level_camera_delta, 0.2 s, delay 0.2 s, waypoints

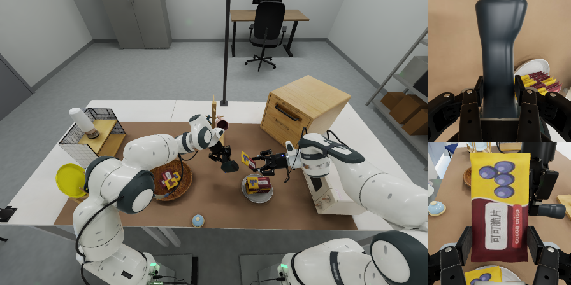R 198 754 496, -91 41 12, 13 1 99, 66. L 63 854 590, 48 87 -14, 88 -47 10, 43. Camera 964, -1 76 65, 100 1 0

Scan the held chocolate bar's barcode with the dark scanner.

R500500500500500500460 L497502498500500500460
